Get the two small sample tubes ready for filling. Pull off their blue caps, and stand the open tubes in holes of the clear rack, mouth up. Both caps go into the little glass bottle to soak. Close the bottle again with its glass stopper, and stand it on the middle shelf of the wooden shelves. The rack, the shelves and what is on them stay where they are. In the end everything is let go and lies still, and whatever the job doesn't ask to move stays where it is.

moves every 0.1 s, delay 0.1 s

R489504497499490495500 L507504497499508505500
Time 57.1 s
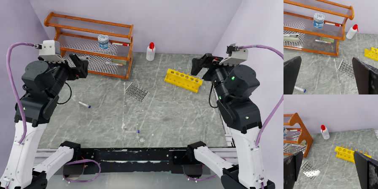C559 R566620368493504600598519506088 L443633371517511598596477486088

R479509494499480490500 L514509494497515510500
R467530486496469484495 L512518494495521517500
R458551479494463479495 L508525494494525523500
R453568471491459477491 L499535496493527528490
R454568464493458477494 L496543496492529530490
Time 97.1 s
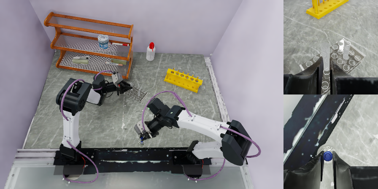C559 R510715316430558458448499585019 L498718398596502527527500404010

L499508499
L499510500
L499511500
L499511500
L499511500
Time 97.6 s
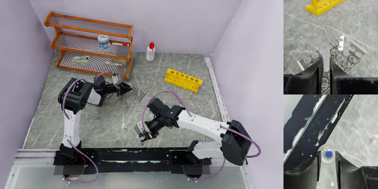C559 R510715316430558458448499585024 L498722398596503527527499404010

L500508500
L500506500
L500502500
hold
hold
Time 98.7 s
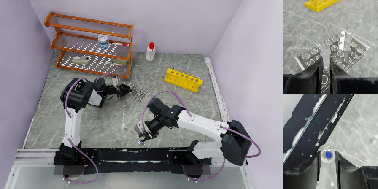C559 R510715316430558458448499585024 L498725398596502527527500404017

hold
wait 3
R504494498499500498500 L495493498
R509488496498500496500 L491487496499500500500
R513479502499503494500 L486483493498501501500
R513469510502505494500 L483476493498502502500
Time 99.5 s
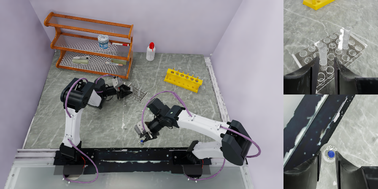C559 R511715315431559457448501585024 L497726396596503527527498404025

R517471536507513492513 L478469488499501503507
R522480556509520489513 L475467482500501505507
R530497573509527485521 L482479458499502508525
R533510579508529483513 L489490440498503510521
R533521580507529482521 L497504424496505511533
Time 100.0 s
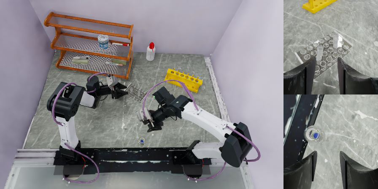C559 R517708331431568476468501595043 L490716388596507526526499403044

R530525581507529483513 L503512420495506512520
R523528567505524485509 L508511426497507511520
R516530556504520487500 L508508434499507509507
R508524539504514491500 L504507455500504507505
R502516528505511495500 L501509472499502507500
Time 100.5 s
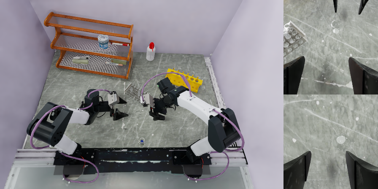C559 R527722354444583495498505600059 L492716357597517515515499401076

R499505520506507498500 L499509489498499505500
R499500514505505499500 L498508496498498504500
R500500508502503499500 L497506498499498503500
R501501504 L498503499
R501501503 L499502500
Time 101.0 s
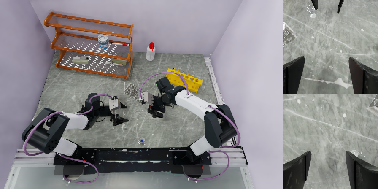C559 R527724359446584502505501600059 L493718353597521514514499401076

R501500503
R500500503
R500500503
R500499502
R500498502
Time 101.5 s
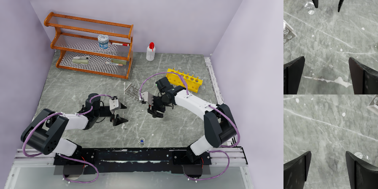C559 R527725359447585503506501600059 L492718353596523515515499401076

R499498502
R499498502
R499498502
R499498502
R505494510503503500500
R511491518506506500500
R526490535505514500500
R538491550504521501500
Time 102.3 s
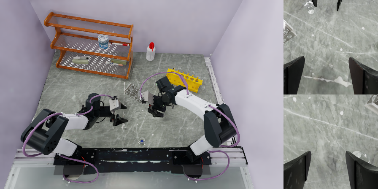C559 R529725361448585505509500600059 L492719352596523514515499401076

R533495546501521502500
R522504533498517501500
R508508514496509501500
R500504504498504501500
R500499504
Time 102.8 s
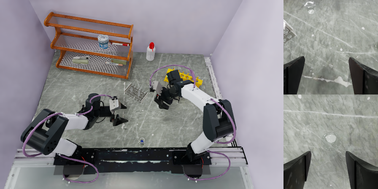C559 R539725374450585516530500595059 L492719352596523515515499401076

R499496504
R499496503
R499496502
R499497502
R500497502
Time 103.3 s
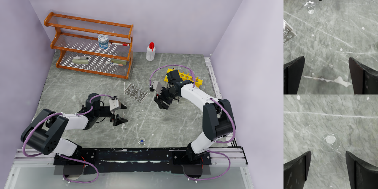C559 R539725375449585517532500595059 L492719352596523514515499401076

R500497501
R499497501
R500497500
R500497500
R500497500
R500497500
R500497500
R499498500
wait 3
R497506502
R495512504
R493520504
